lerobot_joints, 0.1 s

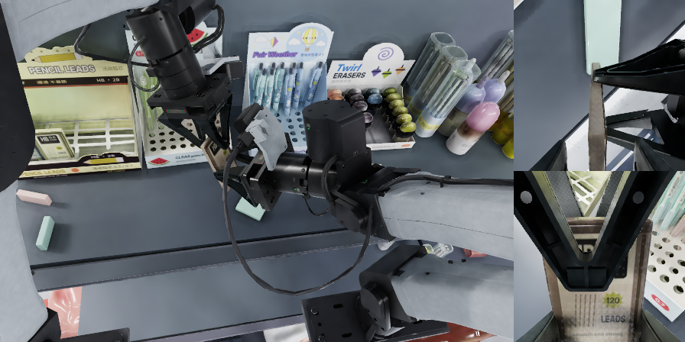R joints 24 60 12 19 -27 -13, 235 -41 97, 53 73 -43, 80 -59 -2, 47. L joints -32 110 95 -80 26 4, 253 -15 141, -29 -33 -90, -51 -74 44, 41. Camera -91 15 554, 55 -17 -82, -18 -98 9
{"right_j1.pos": 24.1, "right_j2.pos": 59.6, "right_j3.pos": 11.8, "right_j4.pos": 18.8, "right_j5.pos": -26.5, "right_j6.pos": -13.0, "right_grip.pos": 48, "left_j1.pos": -32.1, "left_j2.pos": 109.7, "left_j3.pos": 95.4, "left_j4.pos": -80.0, "left_j5.pos": 25.8, "left_j6.pos": 4.3, "left_grip.pos": 42}

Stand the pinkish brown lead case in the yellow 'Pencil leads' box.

{"right_j1.pos": 24.1, "right_j2.pos": 59.6, "right_j3.pos": 11.8, "right_j4.pos": 18.8, "right_j5.pos": -26.5, "right_j6.pos": -13.0, "right_grip.pos": 37, "left_j1.pos": -32.1, "left_j2.pos": 108.1, "left_j3.pos": 94.5, "left_j4.pos": -78.8, "left_j5.pos": 24.9, "left_j6.pos": 4.2, "left_grip.pos": 41}
